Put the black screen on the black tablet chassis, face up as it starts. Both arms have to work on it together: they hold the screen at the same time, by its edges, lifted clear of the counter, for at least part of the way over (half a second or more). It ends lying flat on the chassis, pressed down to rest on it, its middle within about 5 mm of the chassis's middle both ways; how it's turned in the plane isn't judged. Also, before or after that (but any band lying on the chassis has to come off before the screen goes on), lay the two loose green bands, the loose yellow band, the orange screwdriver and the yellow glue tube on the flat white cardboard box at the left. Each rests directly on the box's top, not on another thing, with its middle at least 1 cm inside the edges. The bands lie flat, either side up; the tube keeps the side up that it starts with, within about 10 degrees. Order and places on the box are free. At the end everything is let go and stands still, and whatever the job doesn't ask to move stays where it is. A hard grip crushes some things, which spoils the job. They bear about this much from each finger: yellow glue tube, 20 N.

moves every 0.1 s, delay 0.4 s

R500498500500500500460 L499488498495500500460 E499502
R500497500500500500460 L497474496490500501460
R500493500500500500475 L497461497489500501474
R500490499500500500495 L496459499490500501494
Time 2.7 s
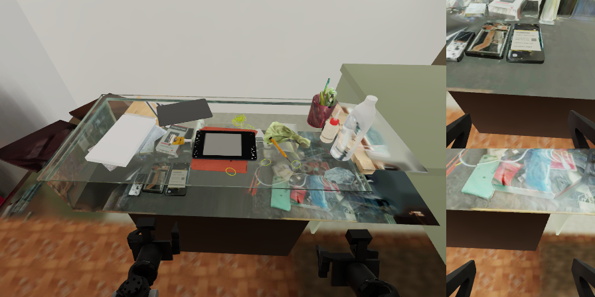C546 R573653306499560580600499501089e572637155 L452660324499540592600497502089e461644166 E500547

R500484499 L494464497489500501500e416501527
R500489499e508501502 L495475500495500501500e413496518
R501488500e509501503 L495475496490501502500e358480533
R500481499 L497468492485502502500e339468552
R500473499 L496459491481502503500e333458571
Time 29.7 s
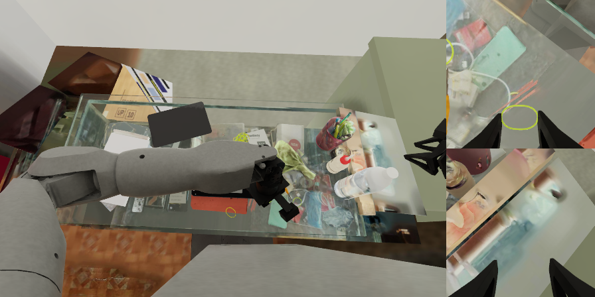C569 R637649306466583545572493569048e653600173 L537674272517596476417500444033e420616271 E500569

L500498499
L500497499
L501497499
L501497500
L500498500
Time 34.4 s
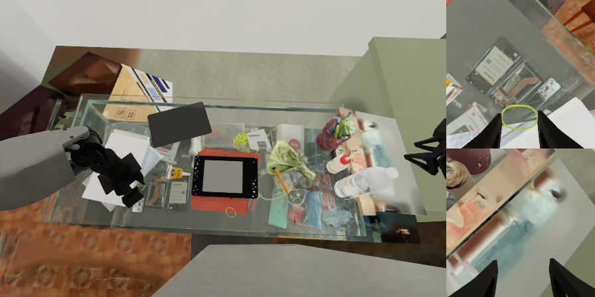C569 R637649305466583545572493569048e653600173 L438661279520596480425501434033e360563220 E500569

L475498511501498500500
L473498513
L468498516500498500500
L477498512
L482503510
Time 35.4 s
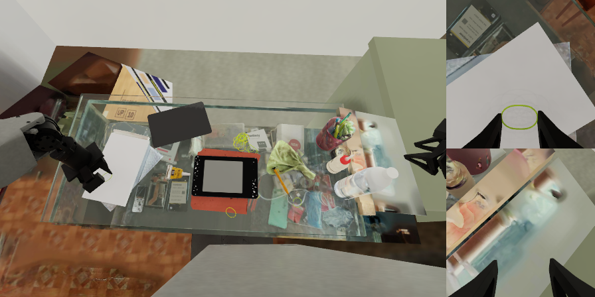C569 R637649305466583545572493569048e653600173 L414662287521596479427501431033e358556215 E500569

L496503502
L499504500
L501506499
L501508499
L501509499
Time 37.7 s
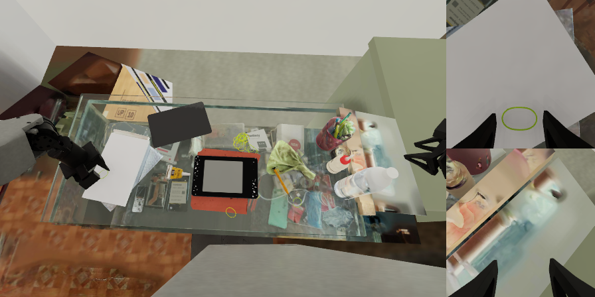C569 R637649305466583545572493569048e653600173 L409668289521595479428501431043e359559217 E500569

L526494499
L527493499500500498500
L532493499499499498500
L537492498
L529493499
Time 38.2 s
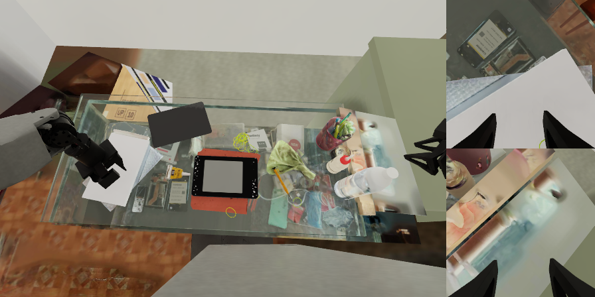C569 R637649305466583545572493569048e653600173 L427660288524595478429501430043e359560220 E500569

L529493499499500498500
L531492499
L537491499499499498500
L527492500e506515508
L529492500e507517510
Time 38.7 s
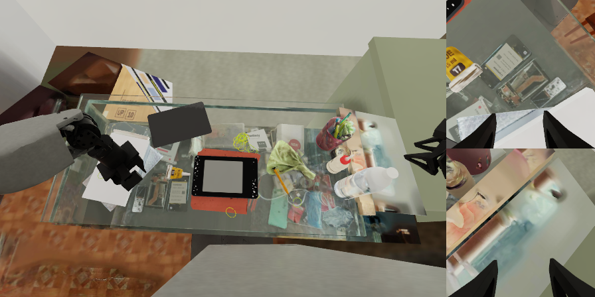C569 R637649305466583545572493569048e653600173 L442658286527593476429502429043e361565224 E500569

L532495495498499499500
L537497491497500499500
L528496496
L530493498499500498500
L533493497
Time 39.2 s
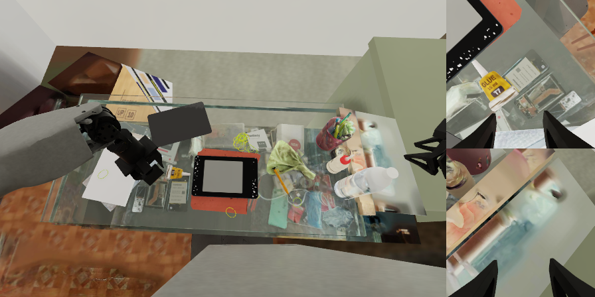C569 R637649305466583545572493569048e653600173 L455654288529593477431503427043e364572230 E500569

L537492497499500498500
L529493498
L528495495499500498500
L531498491
L535499489499500498500e517525511
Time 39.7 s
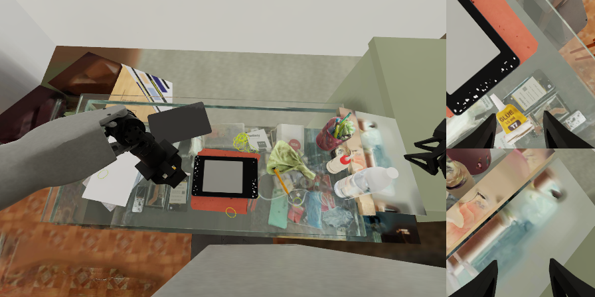C569 R637649305466583545572493569048e653600173 L470653285530592474433501426043e368580236 E500569

L528498491e513520507
L525503485498500498500
L526508481
L529509480499499499500
L523505484
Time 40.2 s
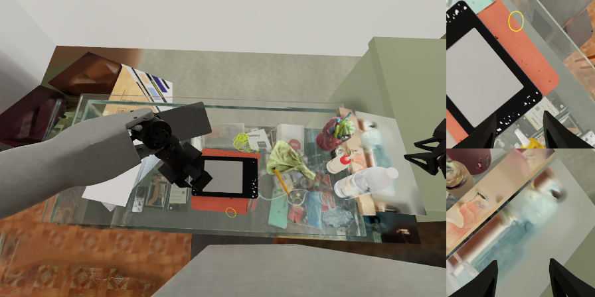C569 R637649305466583545572493569048e653600173 L485652282534590473433503426043e374588243 E500569

L521506482
L521511480499500499500
L522513478499499498500
L517510480
L513510487
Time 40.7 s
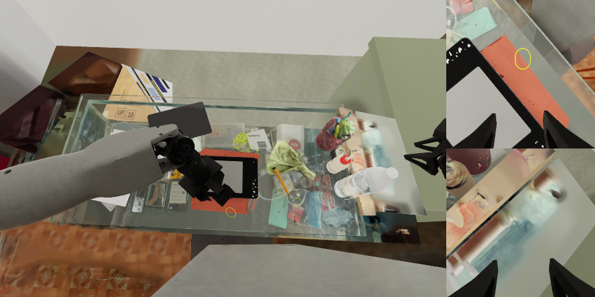C569 R637649305466583545572493569048e653600173 L497656274535589471433502425043e380597245 E500569

L509511492
L508511493
L507510493e507510495
L506508494
L505507494498500500500
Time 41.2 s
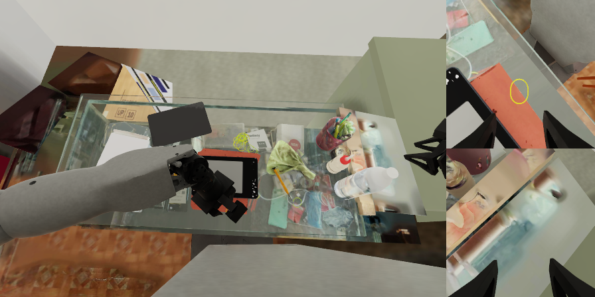C569 R637649305466583545572493569048e653600173 L505662266537588471434503425043e384603244 E500569

L504505497
L503504498
L504504498
L503505497
L502503498
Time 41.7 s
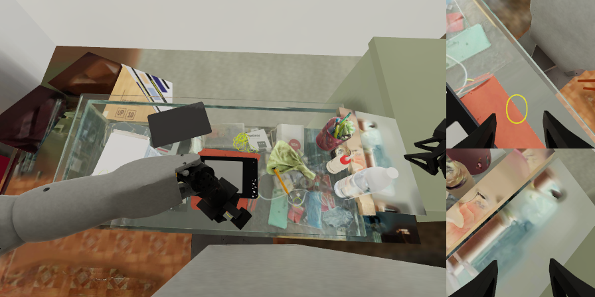C569 R637649305466583545572493569048e653600173 L508667263537588470434502425043e386607242 E500569

hold
hold
hold
L501502501501499500492
L501505501501499499492
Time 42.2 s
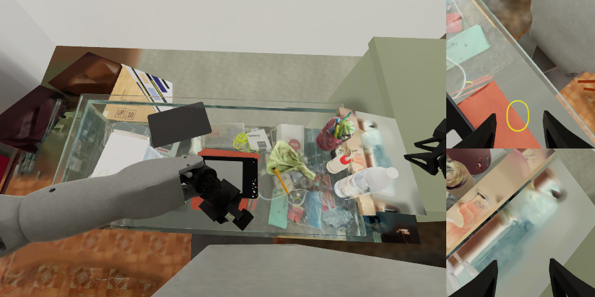C569 R637649305466583545572493569048e653600173 L509669262537588470434502425043e387608242 E500569

L501505499
L500505498
L501506499
L501505499
L501504499
L501504499
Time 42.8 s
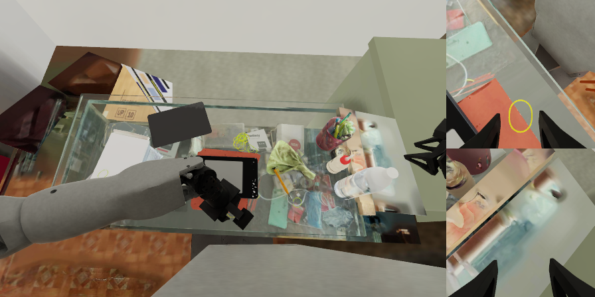C569 R637649305466583545572493569048e653600173 L509670263537588471435503424036e387609242 E500569

L500504499
L500505498
L500504498
L500505499
L500500500
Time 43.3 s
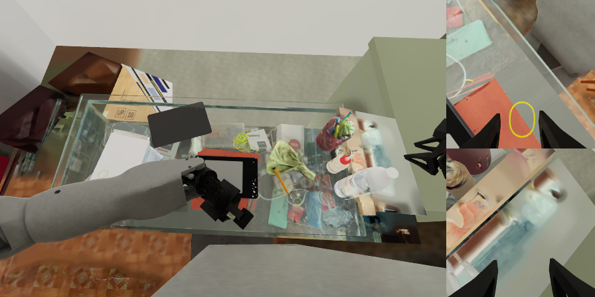C569 R637649305466583545572493569048e653600173 L509673263537588471435503424036e388610241 E500569

hold
hold
L499499499
L499498500
L499498500
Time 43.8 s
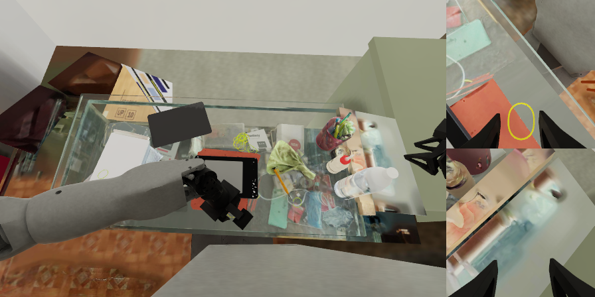C569 R637649305466583545572493569048e653600173 L509674263538588471435503424036e388610241 E500569

L499498499500500500495
L500497499499501500495
L500498499499501500495
L499498500500500500495
L499499500500500500495
L499499500500500500495
L500498500500500500495
L500498500500500500495
L500499500500500500495
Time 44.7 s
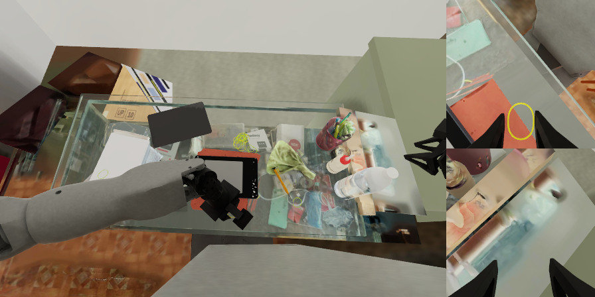C569 R637649305466583545572493569048e653600173 L509674263538588471435503424027e388610241 E500569

L500499500500500500495
L500494500500500500508
L500488500
L500476499
L501467501
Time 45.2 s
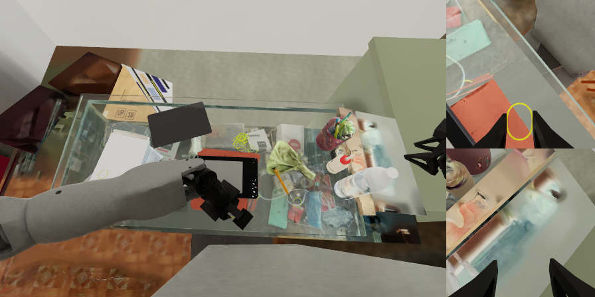C569 R637649305466583545572493569048e653600173 L509674263538588471435503424024e388610241 E500569

L500476504
L500491503
L499499502
hold
hold
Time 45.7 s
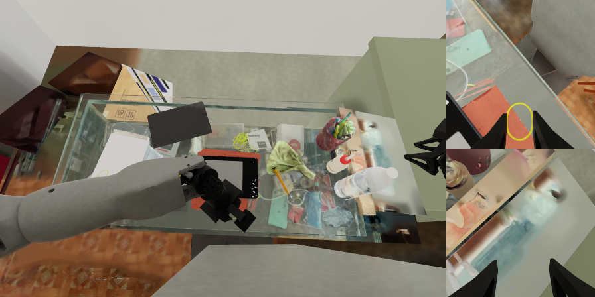C569 R637649305466583545572493569048e653600173 L510665261538588470434503425024e387608242 E500569

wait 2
L487495507
L475490513
L466488518
L478491516
L479494514
L475495515500500500500
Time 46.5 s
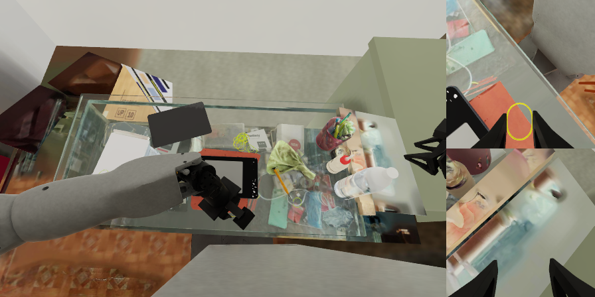C569 R637649305466583545572493569048e653600173 L508663263538587469434502425024e386606243 E500569

L469496519
L474498519
L474497517
L472495516501499500500
L469494518
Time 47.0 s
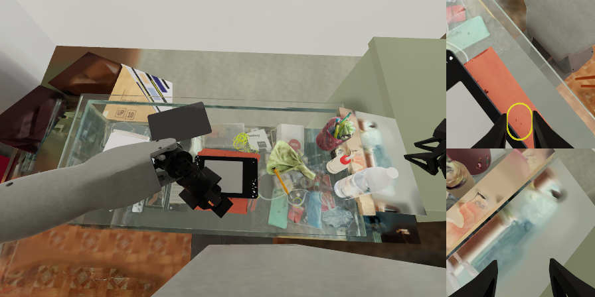C569 R637649305466583545572493569048e653600173 L495660269538587469434502425024e378597239 E500569

L476495516
L474496517
L472495516e491487490
L468494519501499500500e491486489
L477497513
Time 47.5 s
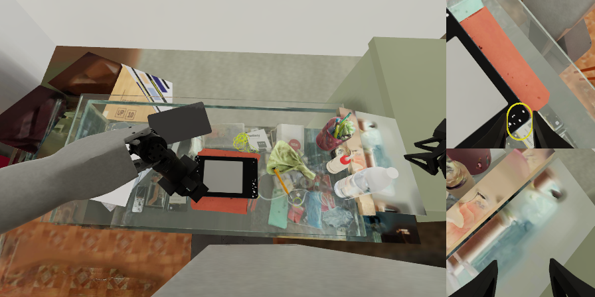C569 R637649305466583545572493569048e653600173 L481659277538588470436502424024e372588236 E500569

L474501507
L471500508
L466498512500499500500
L474499510
L472499509
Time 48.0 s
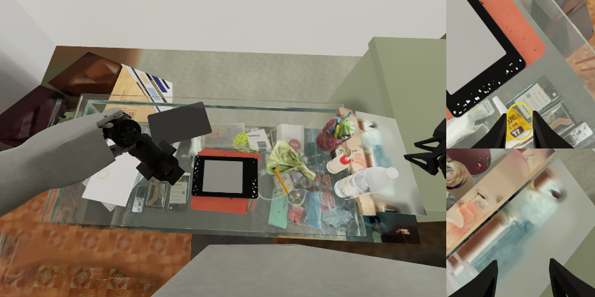C569 R637649305466583545572493569048e653600173 L467657286538588473437503422024e367581232 E500569

L469501507
L465501509500499500500
L475501507
L472502506
L469503505
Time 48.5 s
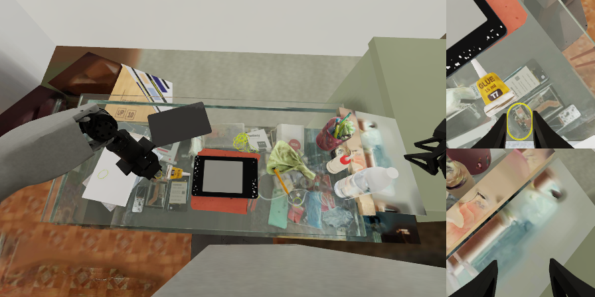C569 R637649305466583545572493569048e653600173 L453657289538588472437502422024e364575227 E500569

L465503505500499499500
L474502504
L478506504
L482510504
L485512503
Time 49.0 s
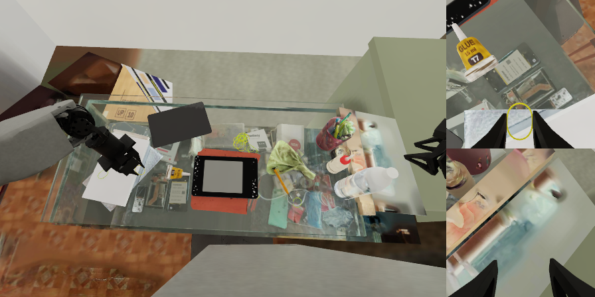C569 R637649305466583545572493569048e653600173 L439659291539588472437503422024e362570224 E500569

L487510502
L490508502
L493506501
L496504500
L499505500
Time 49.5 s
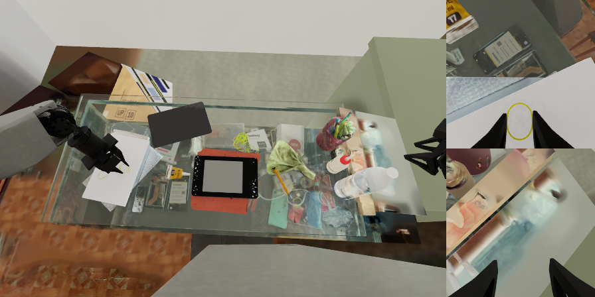C569 R637649305466583545572493569048e653600173 L427662293539588473439502421024e361567222 E500569

L502507500
L502508499
L503508499
L502507500
L502504500
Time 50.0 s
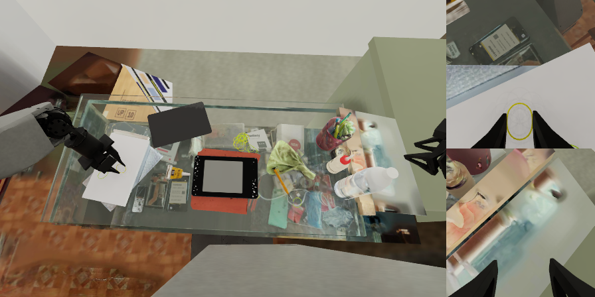C569 R637649305466583545572493569048e653600173 L424665294539588473439503421024e361567222 E500569

L502501500
hold
hold
hold
hold
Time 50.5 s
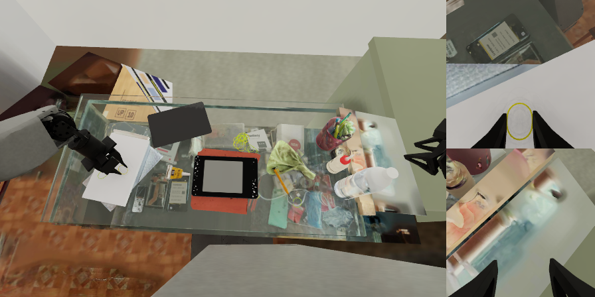C569 R637649305466583545572493569048e653600173 L424668294539588473439502421024e361569222 E500569

hold
hold
hold
hold
L500499500500499500520
L500499500500499500520
L500499499500500500512
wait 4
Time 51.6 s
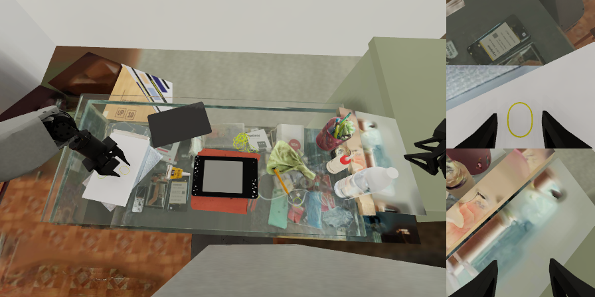C569 R637649305466583545572493569048e653600173 L424668294539588473439503421042e361569222 E500569

L500494500
L500489500
L513484500501501501500
L525481499502503503500
L534478500503505502500
L523484502503503501500
L525491501502503501500
L529494500502503502500
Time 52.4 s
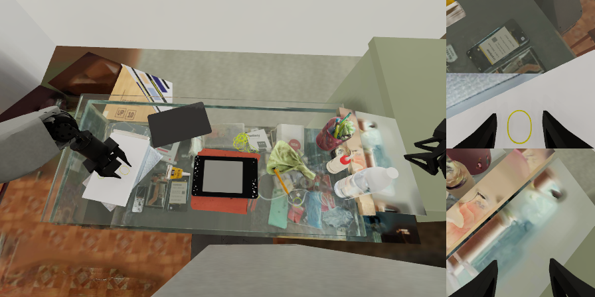C569 R637649305466583545572493569048e653600173 L427666292538588472438502421042e361569222 E500569

L537493500503504501500
L531493500502503500500
L528494500502503501500
L531495500503504502500
L537494499503504502500
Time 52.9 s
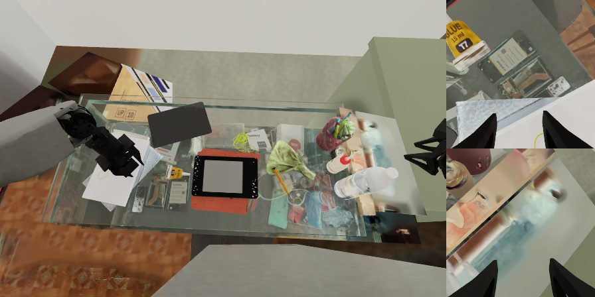C569 R637649305466583545572493569048e653600173 L440661292533591474434502425042e362571225 E500569

L529494498502503500500
L530495498502504500500e511520509
L532496499502504502500e514524512
L538497497502503501500
L531497496501503499500
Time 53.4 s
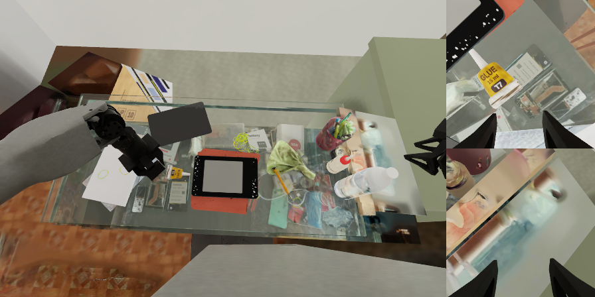C569 R637649305466583545572493569048e653600173 L456659292529592476430503429042e366579231 E500569

L530496498502504500500
L532497500503503502500
L537497501503504502500
L531496499501504500500
L531497499502503500500
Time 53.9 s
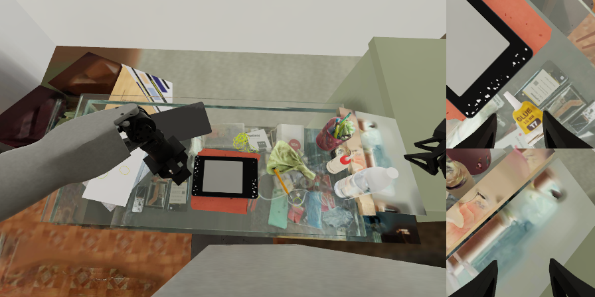C569 R637649305466583545572493569048e653600173 L471658290526594477426504433042e373590237 E500569

L532501501503503502500
L537502499503504502500
L531499499502504500500
L529499500502504500500
L530502501502503502500
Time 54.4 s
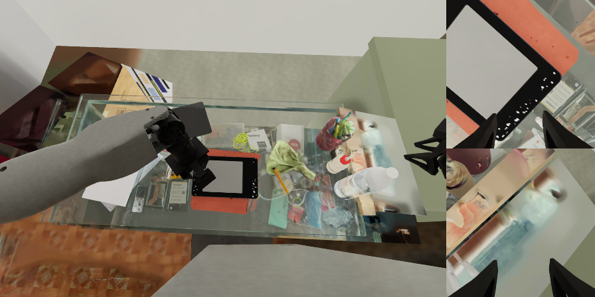C569 R637649305466583545572493569048e653600173 L484658290521596479423503437042e381599245 E500569

L536503501503503503500
L531500499502503500500e521504524
L531497499502504500500e521500526
L530496504503504502500
L536497507504504503500
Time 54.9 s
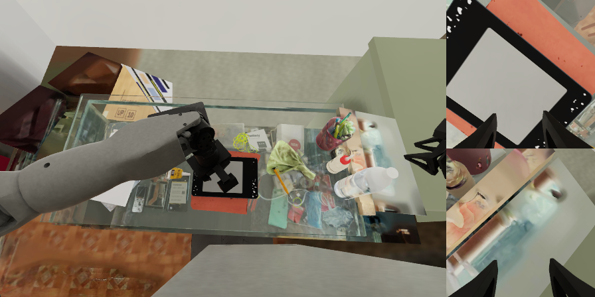C569 R637649305466583545572493569048e653600173 L498661290516597482419502441042e392607253 E500569

L531496501502503500500
L530497496502503501500e524497524
L531498499503503502500e527494529
L536497503504505503500
L531492505503503500500
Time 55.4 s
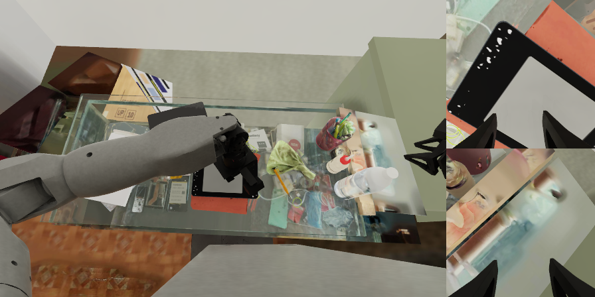C569 R637649305466583545572493569048e653600173 L515662290512598484415502447042e405611264 E500569

L530494501502503500500
L531498497502504502500e531490527
L533501497502504503500e535486531
L530495503503504501500
L526495507504502499500
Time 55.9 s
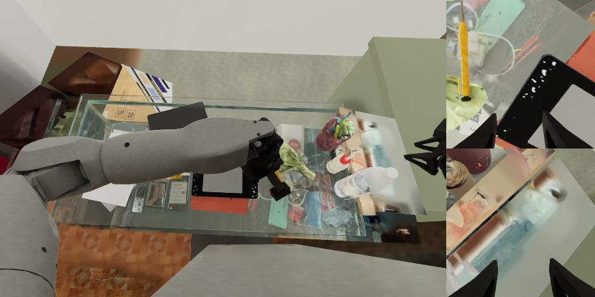C569 R637649305466583545572493569048e653600173 L530661289509599488412502452042e419611275 E500569

L518503503
L512508500e514494510
L511508498500501501500e513493510
L508503501
L511498506
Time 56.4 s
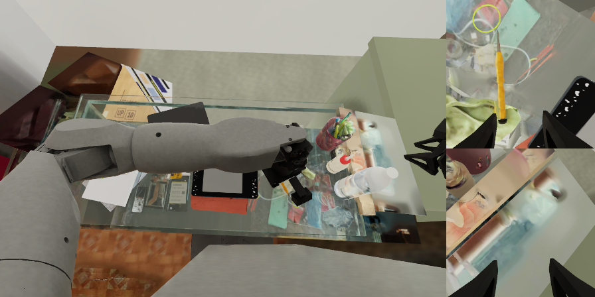C569 R637649306466583545572493569048e653600173 L543662287506599490410501457042e431609284 E500569

L509499503
L507502501
L507502501501500501500
L507501501
L504500501
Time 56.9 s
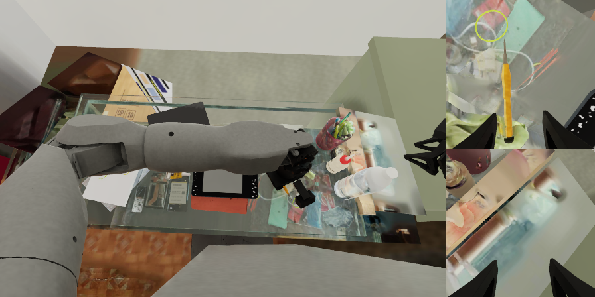C569 R637649306466583545572493569048e653600173 L546667286504599489410499457042e435609286 E500569

L501499500
hold
hold
hold
L499502501500500500479
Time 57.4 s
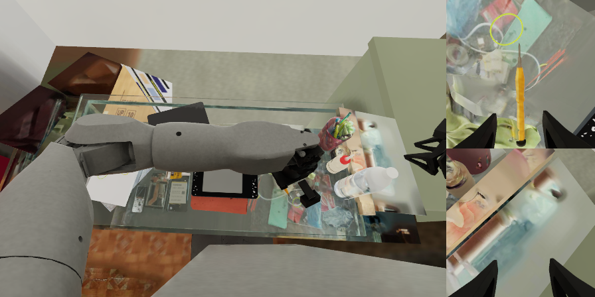C569 R637649306466583545572493569048e653600173 L549668287504599491409500457042e439609287 E500569

L499505501500500500479
L499504501500500500489
L499505500
L499506499
L499505499
L499505499
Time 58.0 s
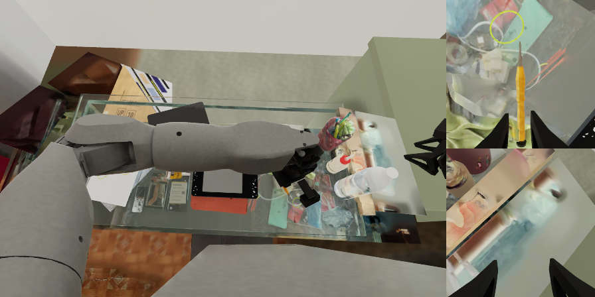C569 R637649306466583545572493569048e653600173 L549669287504600491410500457020e439609287 E500569

L500505500
L500504500
L500504500
L500504500
L500505500
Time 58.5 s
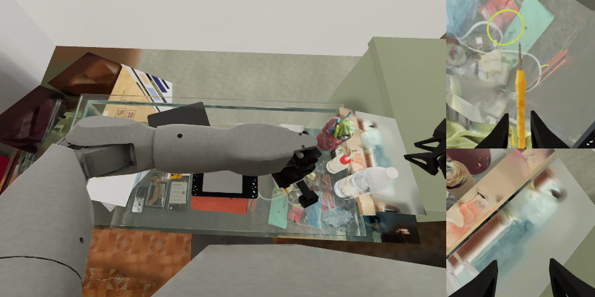C569 R637649306466583545572493569048e653600173 L549671287504600491410500457020e439610286 E500569

L500505499
L500505499
L500504499e501506493
L500504499e501507493
L500505497
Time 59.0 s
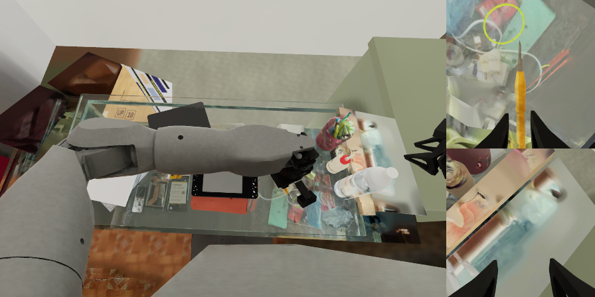C569 R637649306466583545572493569048e653600173 L549673288504600491410500457020e439611285 E500569

L500500500
hold
hold
hold
L501501500500500500492
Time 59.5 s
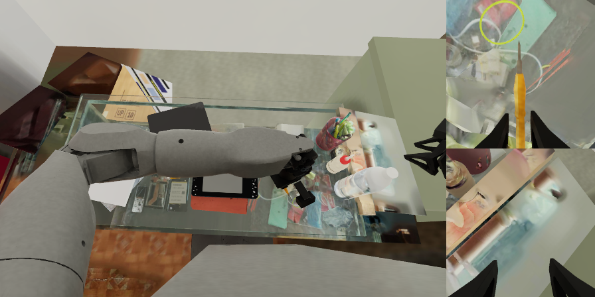C569 R637649306466583545572493569048e653600173 L548675288504600491410500457020e439613284 E500569

L501501500500500500492
L499501500500500500489
L498501499500501501491
L497501498500500501493
L497501498500500501494
L498501498500500501495
L498500499
L498500499
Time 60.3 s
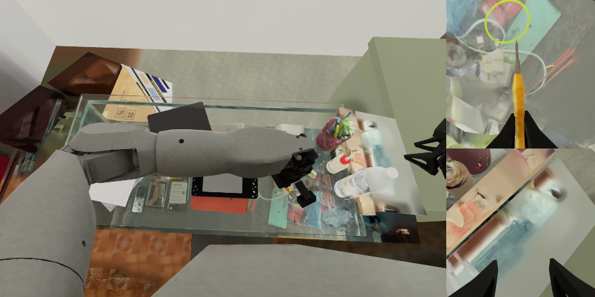C569 R637649306466583545572493569048e653600173 L550675288506600492409502458008e439613284 E500569

hold
L500494499
L500487500
L501474501
L503464503
